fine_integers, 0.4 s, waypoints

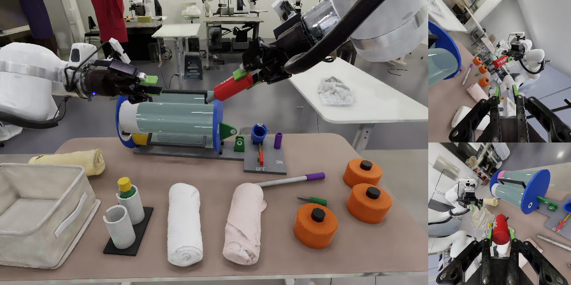R 457 -107 370, 28 74 -61, 45 -66 -60, 43. L 464 108 354, -19 -98 -2, -46 7 88, 34. Camera -94 -39 568, 82 1 -57, 0 -100 -2
45710,-10661,36984,-22560,-4009,-5791,4286,46412,10801,35397,15093,-5270,2319,3428

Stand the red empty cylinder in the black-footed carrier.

44503,-8677,36561,-19484,-3201,-5538,330,46473,10623,35830,14881,-5193,2223,3490
